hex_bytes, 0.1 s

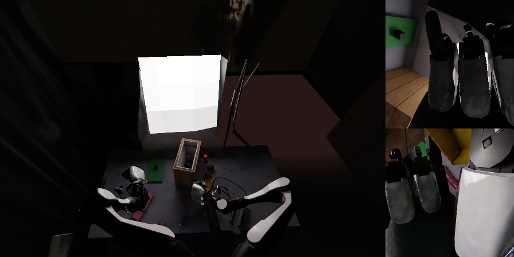R 74 1056 458, 18 86 48, 94 0 -35, 63, tips 15 114 75, 16 26 82, 19 75 9, 38 72 0, 53 70 -9. L -357 962 464, -35 91 22, 1 -23 97, 64, tips 26 -118 71, 27 -29 75, 21 -77 4, 37 -74 -6, 52 -73 -17. Camera 1165, 1 74 67, 100 -1 0

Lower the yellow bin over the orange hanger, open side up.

7F57FC80D800800800CBA8008008008008008008008008008008008008008008008008008008008008005AB800800800800800800800800800800800800800800800
